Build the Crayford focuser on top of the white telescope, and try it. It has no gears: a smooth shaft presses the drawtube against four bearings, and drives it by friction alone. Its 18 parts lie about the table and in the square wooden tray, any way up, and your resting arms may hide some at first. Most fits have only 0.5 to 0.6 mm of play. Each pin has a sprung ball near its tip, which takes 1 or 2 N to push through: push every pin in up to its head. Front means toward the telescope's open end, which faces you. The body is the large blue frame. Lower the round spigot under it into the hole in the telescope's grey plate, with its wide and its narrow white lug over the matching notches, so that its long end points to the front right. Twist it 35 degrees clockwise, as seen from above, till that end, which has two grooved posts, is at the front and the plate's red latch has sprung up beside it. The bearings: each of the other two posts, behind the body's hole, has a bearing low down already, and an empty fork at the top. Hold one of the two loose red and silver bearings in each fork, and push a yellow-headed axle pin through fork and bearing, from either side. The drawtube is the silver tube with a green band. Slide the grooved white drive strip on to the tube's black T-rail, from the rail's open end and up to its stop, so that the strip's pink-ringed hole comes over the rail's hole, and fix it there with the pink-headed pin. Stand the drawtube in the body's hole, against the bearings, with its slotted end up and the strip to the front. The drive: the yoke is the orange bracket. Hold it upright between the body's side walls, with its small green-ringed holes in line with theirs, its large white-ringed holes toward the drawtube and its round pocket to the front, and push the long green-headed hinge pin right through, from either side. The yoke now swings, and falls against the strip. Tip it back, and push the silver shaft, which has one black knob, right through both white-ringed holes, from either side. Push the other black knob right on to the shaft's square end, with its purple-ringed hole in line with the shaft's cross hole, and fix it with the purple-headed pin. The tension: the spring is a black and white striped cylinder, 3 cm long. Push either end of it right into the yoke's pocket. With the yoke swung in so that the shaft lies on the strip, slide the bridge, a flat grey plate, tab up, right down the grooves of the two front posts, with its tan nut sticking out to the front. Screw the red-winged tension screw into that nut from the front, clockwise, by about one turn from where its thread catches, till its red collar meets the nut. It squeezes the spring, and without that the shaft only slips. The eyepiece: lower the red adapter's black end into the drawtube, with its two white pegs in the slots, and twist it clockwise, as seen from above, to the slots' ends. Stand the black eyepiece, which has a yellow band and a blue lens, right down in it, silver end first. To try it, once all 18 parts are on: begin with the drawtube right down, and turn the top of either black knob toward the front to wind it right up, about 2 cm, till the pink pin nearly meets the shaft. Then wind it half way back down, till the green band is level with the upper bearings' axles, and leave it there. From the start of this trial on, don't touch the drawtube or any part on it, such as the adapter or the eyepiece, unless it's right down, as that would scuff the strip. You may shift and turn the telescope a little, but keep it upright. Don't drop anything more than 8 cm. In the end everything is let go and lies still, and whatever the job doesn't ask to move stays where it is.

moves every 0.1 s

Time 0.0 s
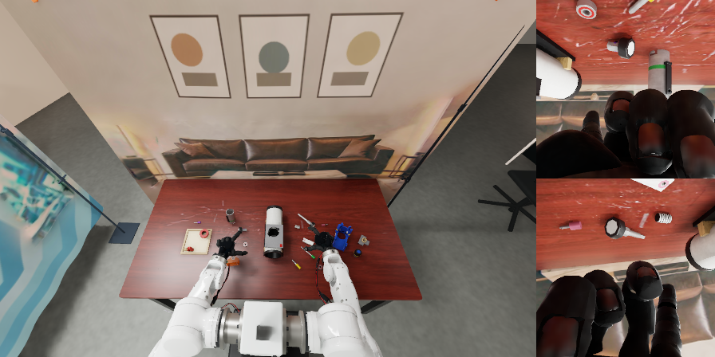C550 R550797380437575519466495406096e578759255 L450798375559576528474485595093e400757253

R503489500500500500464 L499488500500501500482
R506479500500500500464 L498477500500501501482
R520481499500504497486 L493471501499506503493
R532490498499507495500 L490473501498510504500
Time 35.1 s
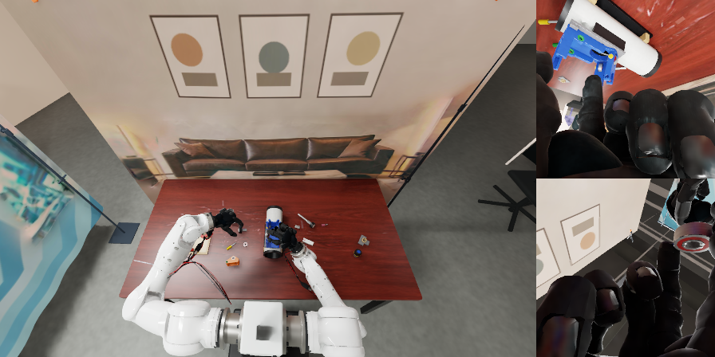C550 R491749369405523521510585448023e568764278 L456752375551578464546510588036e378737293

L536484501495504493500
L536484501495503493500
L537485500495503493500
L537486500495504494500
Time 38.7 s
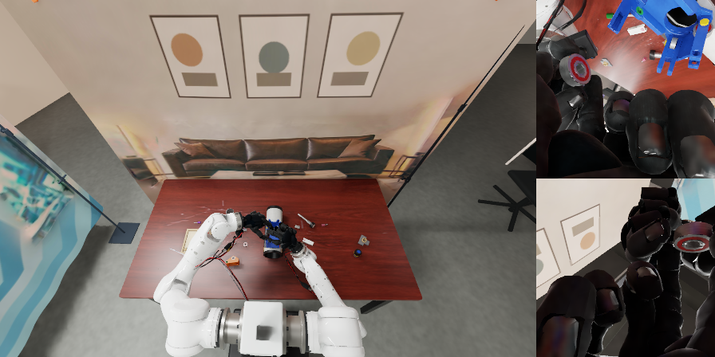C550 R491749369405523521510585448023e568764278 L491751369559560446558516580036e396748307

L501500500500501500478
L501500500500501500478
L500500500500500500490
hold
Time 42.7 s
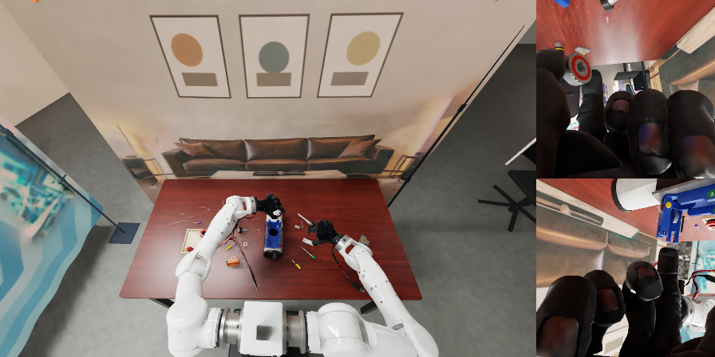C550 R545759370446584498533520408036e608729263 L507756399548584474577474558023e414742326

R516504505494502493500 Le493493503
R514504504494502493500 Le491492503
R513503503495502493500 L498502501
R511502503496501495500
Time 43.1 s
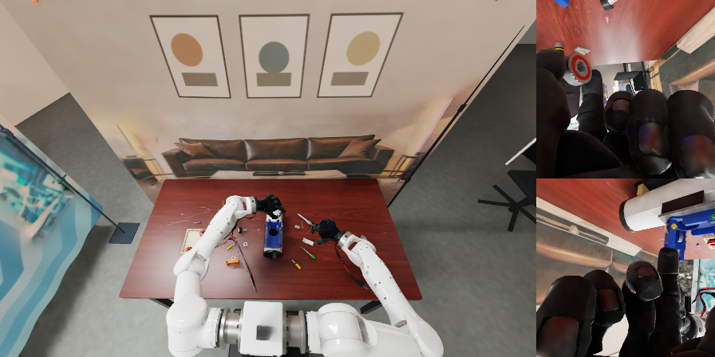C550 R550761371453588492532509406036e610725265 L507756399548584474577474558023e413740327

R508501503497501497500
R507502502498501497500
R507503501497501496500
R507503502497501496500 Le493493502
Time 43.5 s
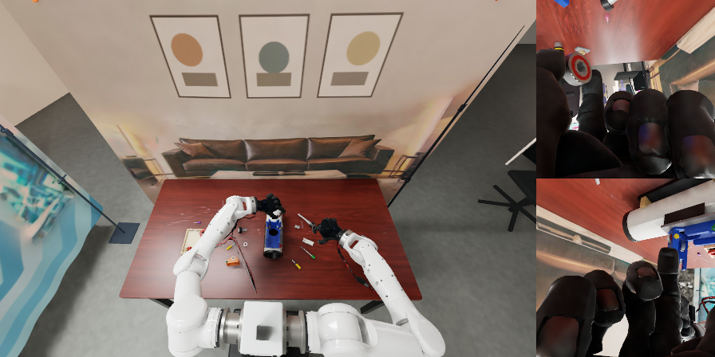C550 R553762371457590489532504405036e611723266 L507756399548584474577474558023e412740327

R507502503497501497500 Le493492502
R505501502498501498500 L498501500
R503500501
hold
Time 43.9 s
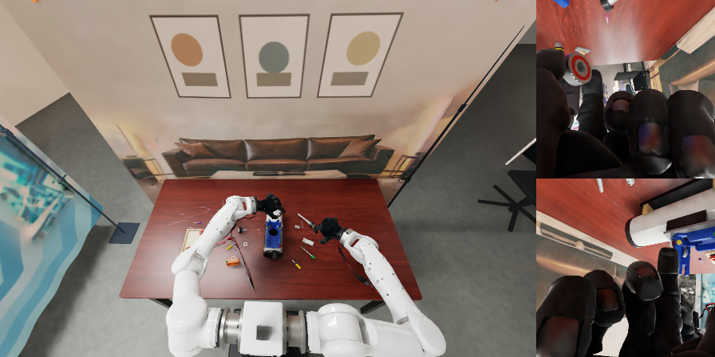C550 R554762372459591487531501405036e612722267 L507756399548584474577474558023e411738328

hold
hold
hold
hold
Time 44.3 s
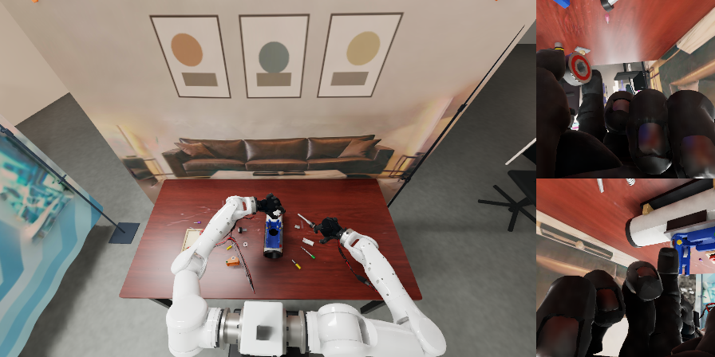C550 R554762372459591487531501405036e612722267 L507757399548584474577474558023e411738328

hold
Re505486503
Re509472507
Re509465509
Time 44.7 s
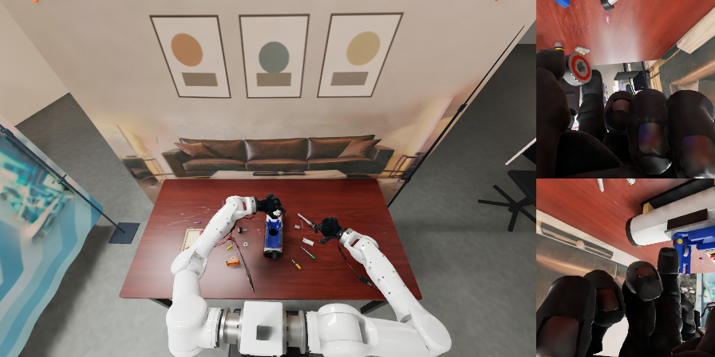C550 R554762372459590488531501405036e613716268 L507756399548584474577474558023e411738328

Re508464511
Re505472508
R504500500
R504499501
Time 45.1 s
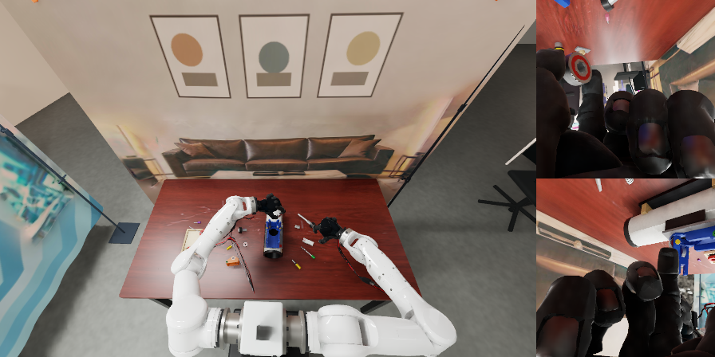C550 R554762372460591487532501405036e615710270 L507756399548584474577474558023e411738328

R503500500
R502500500
hold
hold
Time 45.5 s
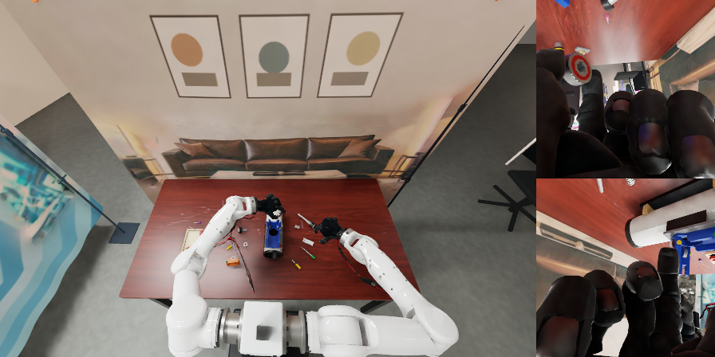C550 R554762372460591487531500405036e615708271 L507756399548584474577474558023e411738328

hold
hold
hold
hold
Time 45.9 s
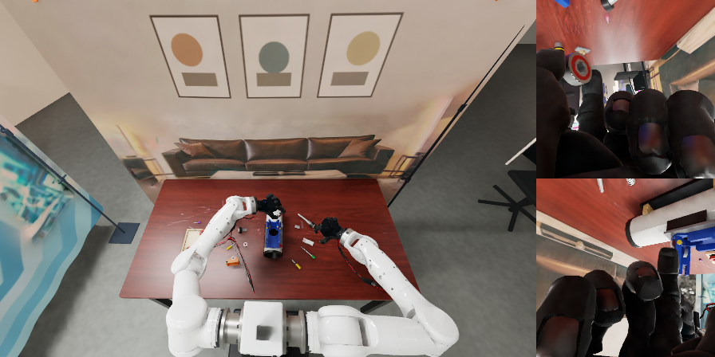C550 R554762372460591487531501405036e615707271 L507756399548584474577474558023e411738328

R498505498500504501488
R496509496501507502488
R493518490500510502495
R491523488499513503500
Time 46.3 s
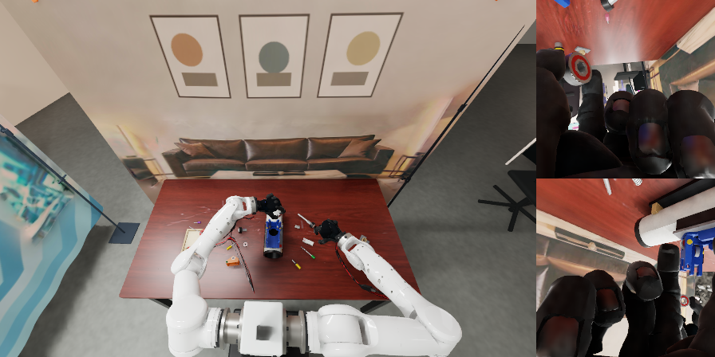C550 R553766372456590495518504402027e616705270 L507756399548584474577474558023e411738328

R488527485499516504500
R487529484499517504500
R485531483499517505500
R485530484500517505500
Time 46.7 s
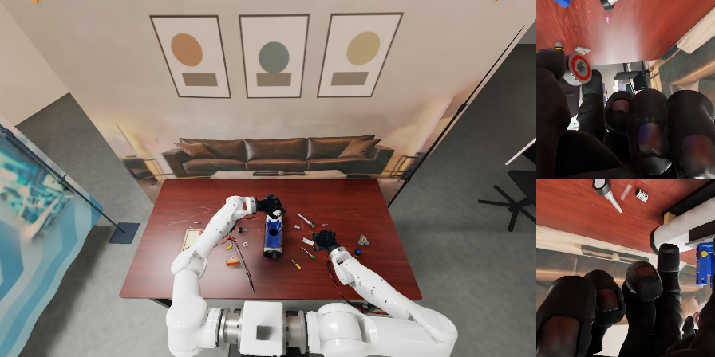C550 R549776367452587508492505400027e615711267 L507756399548584474577474558023e411738328

R484530484500517506500
R484530484500517506500
R485531485500518506500
R485531486500518505500
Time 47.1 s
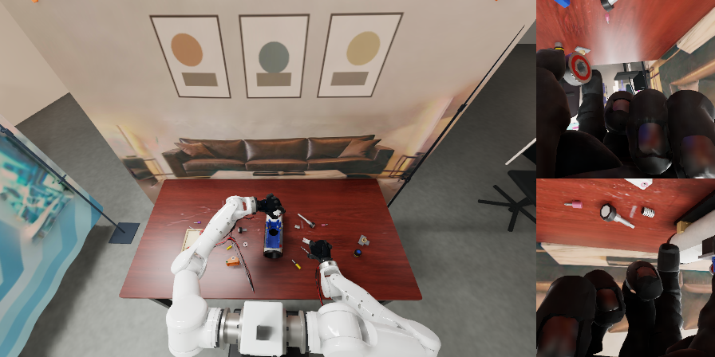C550 R544787363450583523467506406027e608728262 L507756399548584474577474558023e411738328

R485531486499518505500
R485532486499518506500
R486532487500518505500
R488532487500517505500
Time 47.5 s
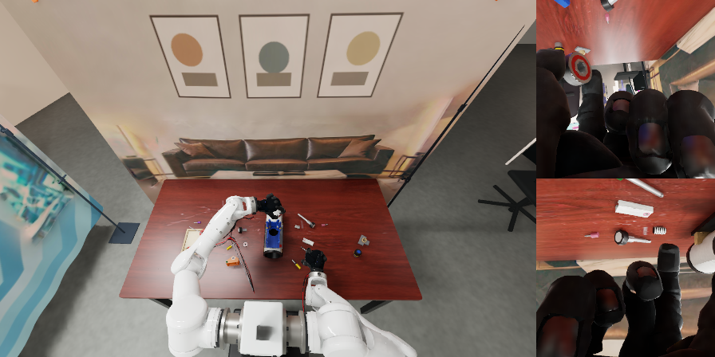C550 R539798358452580537444504418027e596745255 L507756399548584474577474558023e411738328

R491521491500511503500e466527477
R494518493499509502500e467522477
R496517495500510503500
R496519493499510503500
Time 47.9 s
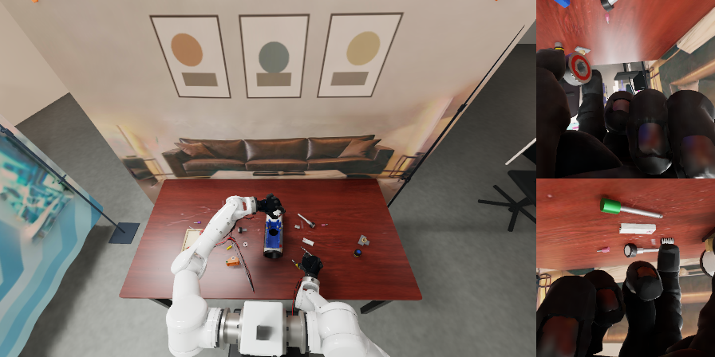C550 R536805356454577544433502426027e583754248 L507756399548584474577474558023e411738328

R497514495499507501500
R498511497500505501500e475509486
R498510497500503501500e475508484
R500512496499504501500
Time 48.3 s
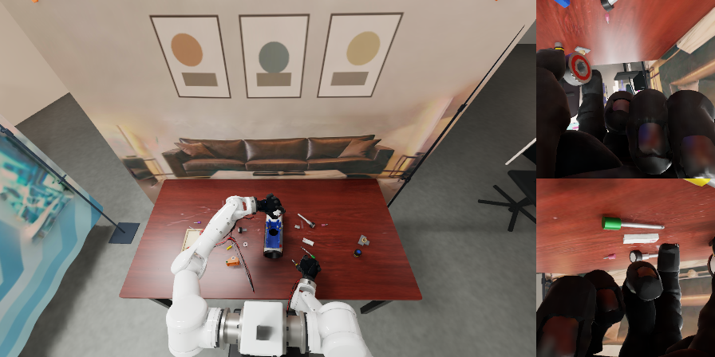C550 R535809355456577547428501431027e574757244 L507756399548584474577474558023e411738328

R500510497499503500500
R498509498499503500500
R499509498500503500500e478505489
R499506499e477503487
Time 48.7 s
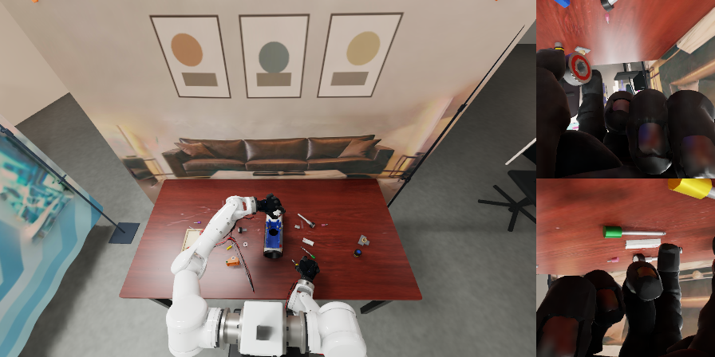C550 R534811355457576549426501433027e568759242 L507756399548584474577474558023e411738328

R501505497
R502503498
R500502499
hold
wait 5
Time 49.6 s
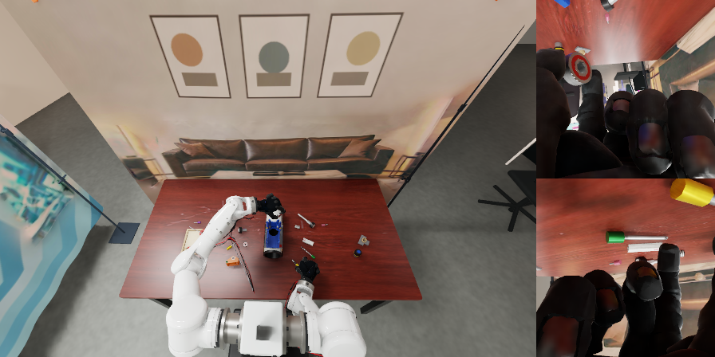C550 R534812355458577549425501434027e565759240 L507756399548584474577474558023e411738328

R498507500
R497513500500499501500
R497514500
R499508501e487502496
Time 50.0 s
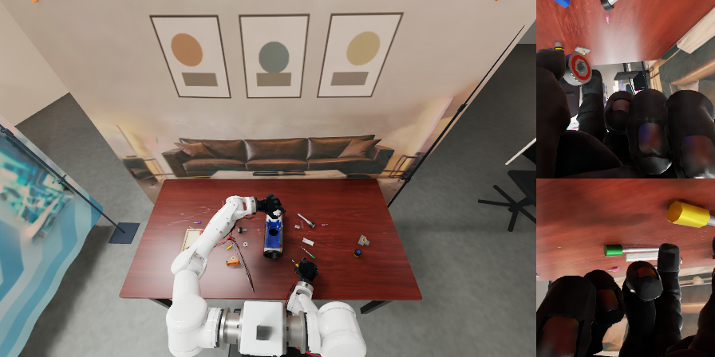C550 R533816354457576548426500433027e563760240 L507756399548584474577474558023e411738328

R499506502e485502496
R500507500
R500509500
R499507501
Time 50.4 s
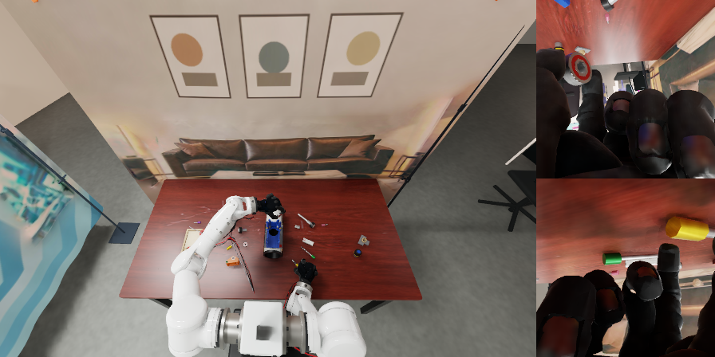C550 R532819354457576548426500433027e559761239 L507756399548584474577474558023e411738328

R500506502
R500506503e490502499
R500504502e490501498
hold
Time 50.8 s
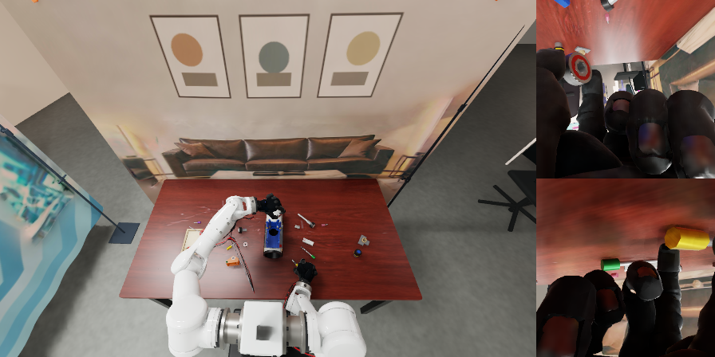C550 R532821355457576548426500433027e556761240 L507756399548584474577474558023e411738328

hold
hold
hold
R500500500499500500481
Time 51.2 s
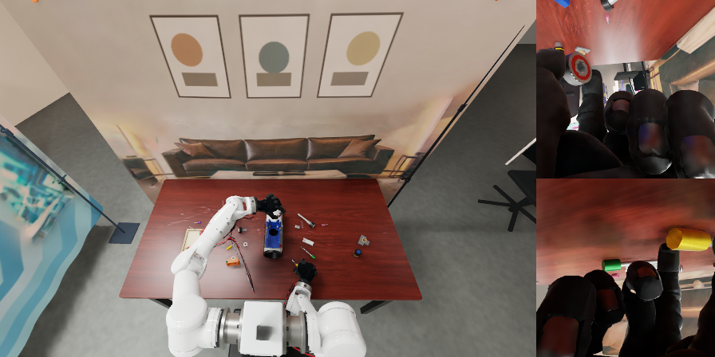C550 R532821355457576548426500433020e556761240 L507756399548584474577474558023e411738328

R500500500499500500481
R500499500500500500495
hold
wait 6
R500490500
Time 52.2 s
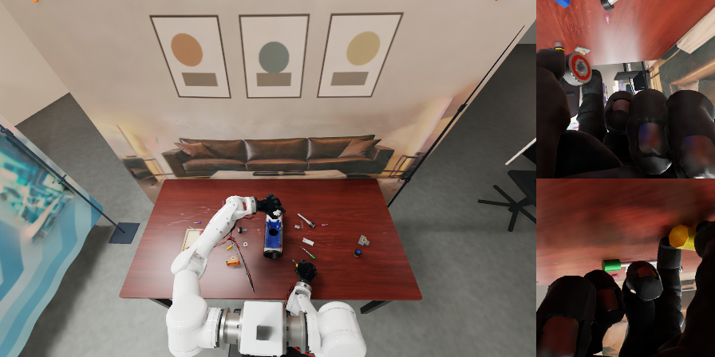C550 R532821355457577548426499433011e557761240 L507756399548584474577474558023e411738328

R500481501
R497472507497499504500
R494469511494499508500
R492461519493499511500e505502507
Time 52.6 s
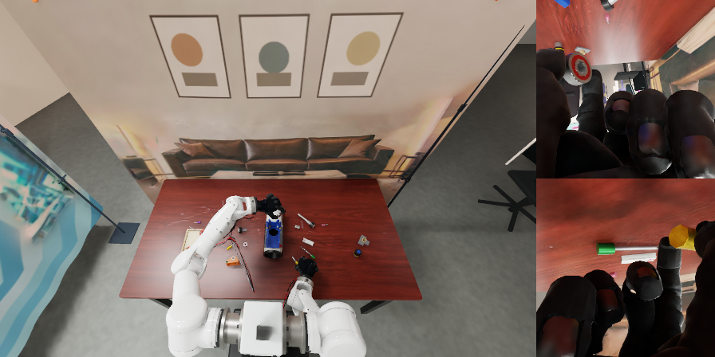C550 R531812357450576541427488433011e561761240 L507756399548584474577474558023e411738328

R490458523492499513500e501505513
R491456526491499515500
R492456527491499515500
R491456528492499514500e497511534
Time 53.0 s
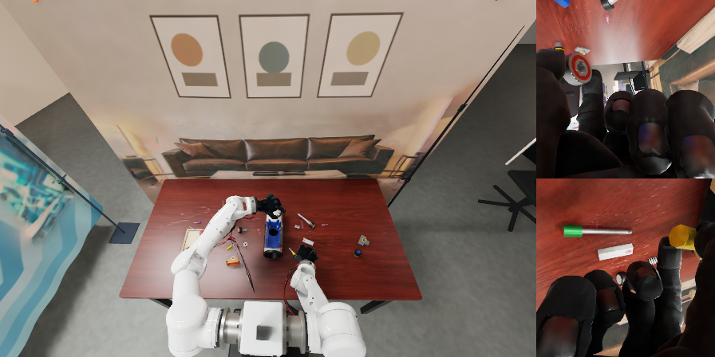C550 R526797365434569528433462436011e563763250 L507756399548584474577474558023e411738328

R490457529492499514500e489512538
R489459530491499515500
R491459531491499514500
R490462530492499513500e489505551
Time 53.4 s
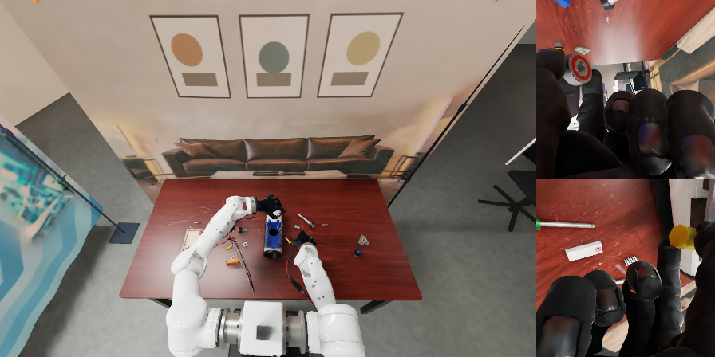C550 R521783375420557517445440442011e562766267 L507756399548584474577474558023e411738328

R490466530492499512500e481503548
R489473527493500510500
R490478526496501507500
R494489516498500504500e486499519
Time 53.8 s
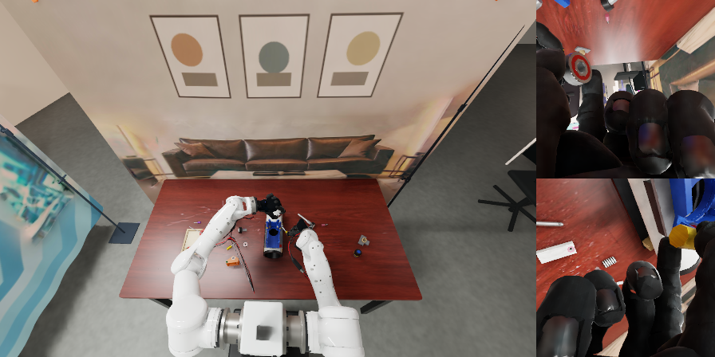C550 R517774384413548511454429447011e558767281 L507756399548584474577474558023e411738328

R498496507e488501505
R501499502500501500507
hold
hold
